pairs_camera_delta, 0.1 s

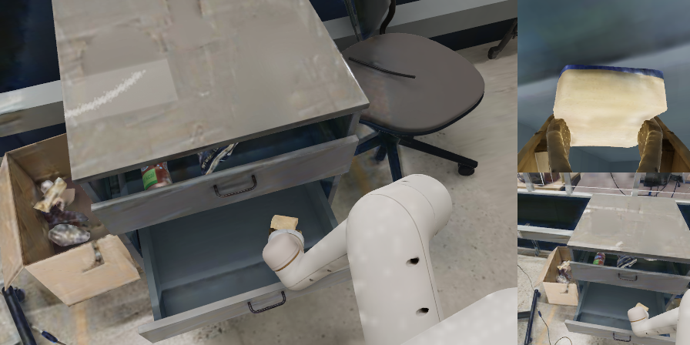R 74 176 1218, 2 -9 100, -100 -4 2, 62. Camera 682, 0 -52 -86

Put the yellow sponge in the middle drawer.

position x=+0 y=+0 z=-3 rotation rx=+0.1 ry=+0.0 rz=+0.0 grip=+33
